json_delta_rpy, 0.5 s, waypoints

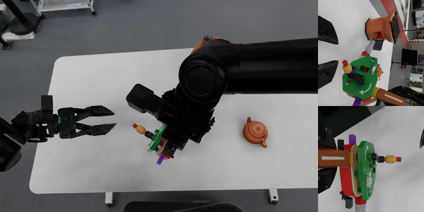R 342 14 207, 7 11 -99, 87 -50 0, 32. L 436 220 148, 24 -88 -40, -96 -27 4, 34. Camera 155 -3 854, 42 9 -90, 3 -100 -9

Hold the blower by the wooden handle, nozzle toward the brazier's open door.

{"right": {"position": {"x": 2.2, "y": 3.0, "z": 3.2}, "rotation": {"roll": 0.5, "pitch": -0.3, "yaw": -0.2}, "grip": 0.00}, "left": {"position": {"x": 0.0, "y": -0.1, "z": -0.1}, "rotation": {"roll": 0.0, "pitch": -0.1, "yaw": 0.1}}}
